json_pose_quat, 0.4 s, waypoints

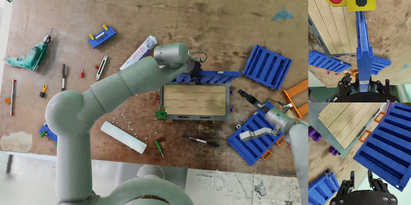R 471 -299 161, 54 60 -59, 12 65 75, 28. L 509 -104 234, 6 -48 -87, 99 14 0, 16. Camera 265 32 1150, 12 2 -99, 16 -99 0
{"right": {"position": [0.471, -0.299, 0.161], "rotation": [0.234, 0.169, 0.877, 0.385], "gripper": 0.028}, "left": {"position": [0.509, -0.104, 0.234], "rotation": [0.187, 0.636, 0.730, -0.166], "gripper": 0.016}}

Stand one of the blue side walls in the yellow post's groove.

{"right": {"position": [0.471, -0.298, 0.161], "rotation": [0.235, 0.164, 0.879, 0.381], "gripper": 0.027}, "left": {"position": [0.506, -0.096, 0.233], "rotation": [0.189, 0.635, 0.729, -0.170], "gripper": 0.000}}
